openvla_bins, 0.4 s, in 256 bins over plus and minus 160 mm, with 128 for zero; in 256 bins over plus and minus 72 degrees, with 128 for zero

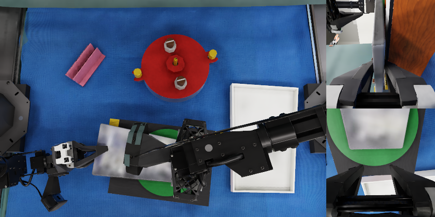R 53 115 633, 1 22 98, 14 -97 21, 40. L -142 101 700, 99 -17 2, 1 22 98, 13. Camera 792, -2 -21 -98

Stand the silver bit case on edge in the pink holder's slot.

128 128 128 128 128 128 149 126 120 103 128 127 128 0
